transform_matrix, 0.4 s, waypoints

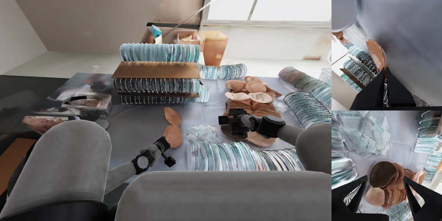R 491 -296 161, 52 4 -85, 86 -2 52, 88. L 437 65 62, 70 -31 -64, -25 73 -63, 4. Base. Camera 62 60 699, 70 0 -71, 0 -100 0
right matrix: 0.001 0.856 0.518 0.491 0.999 -0.025 0.038 -0.296 0.045 0.517 -0.855 0.161; gripper: 0.088
left matrix: -0.666 -0.250 0.702 0.437 -0.605 0.732 -0.313 0.065 -0.436 -0.634 -0.639 0.062; gripper: 0.004
base: 0.000 0.000 0.000

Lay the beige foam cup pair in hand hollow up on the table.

right matrix: 0.261 0.834 0.487 0.469 0.965 -0.236 -0.114 -0.382 0.020 0.500 -0.866 0.130; gripper: 0.090
left matrix: -0.664 -0.251 0.705 0.439 -0.609 0.728 -0.315 0.062 -0.434 -0.638 -0.636 0.062; gripper: 0.000
